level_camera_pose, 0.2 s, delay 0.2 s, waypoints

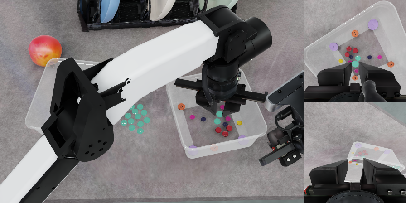R 208 606 304, -22 88 42, -88 1 -48, 29. L 116 652 393, 10 99 0, -95 10 31, 13. Camera 717, -3 84 54, 100 3 0
R552652326478588542412501452029 L529663348510599500405510531013

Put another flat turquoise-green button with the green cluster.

R552651326478588542412501452029 L529663348511599500406510531000
